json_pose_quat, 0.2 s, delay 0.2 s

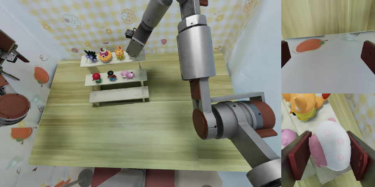R 597 -30 198, 13 44 -89, 95 -30 -1, 36. L 473 435 219, -1 3 -100, -100 0 1, 84. Camera 217 -140 627, 39 12 -91, 10 -99 -10
{"right": {"position": [0.597, -0.030, 0.198], "rotation": [0.144, -0.782, -0.575, -0.190], "gripper": 0.036}, "left": {"position": [0.473, 0.435, 0.219], "rotation": [0.007, -0.705, 0.709, 0.013], "gripper": 0.084}}

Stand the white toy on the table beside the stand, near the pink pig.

{"right": {"position": [0.596, -0.034, 0.217], "gripper": 0.024}, "left": {"position": [0.473, 0.432, 0.219]}}
